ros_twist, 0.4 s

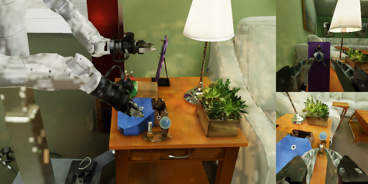R 508 -144 123, 71 20 -67, 27 -96 0, 28. L 564 350 213, 100 2 -1, 2 -100 1, 53. Camera 527 -976 681, -2 87 -49, 100 3 0

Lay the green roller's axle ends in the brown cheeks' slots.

right_twist: {linear: {x: 0.000, y: 0.000, z: 0.000}, angular: {x: 0.00, y: 0.00, z: 0.00}}
right_gripper: {position: 0.028}
left_twist: {linear: {x: -0.029, y: -0.048, z: -0.017}, angular: {x: -0.01, y: 0.13, z: -0.03}}
left_gripper: {position: 0.059}
